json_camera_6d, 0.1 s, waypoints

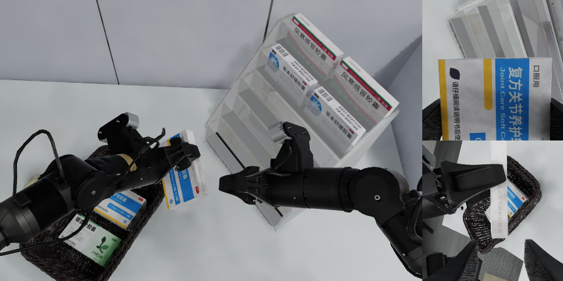R 38 70 619, -77 4 64, 64 13 76, 40. L -63 36 703, 53 -9 84, 77 -38 -52, 80. Camera 897, 4 -50 -86
{"right": {"position": [0.038, 0.070, 0.619], "rotation": [0.055, -0.991, 0.124, 0.640, 0.130, 0.758], "gripper": 0.040}, "left": {"position": [-0.063, 0.036, 0.703], "rotation": [-0.368, -0.921, 0.132, 0.766, -0.380, -0.519], "gripper": 0.080}}

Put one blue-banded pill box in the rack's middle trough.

{"right": {"position": [0.032, 0.071, 0.626], "rotation": [0.052, -0.989, 0.135, 0.645, 0.136, 0.752], "gripper": 0.041}, "left": {"position": [-0.055, 0.025, 0.695], "rotation": [-0.365, -0.924, 0.114, 0.742, -0.363, -0.564], "gripper": 0.075}}
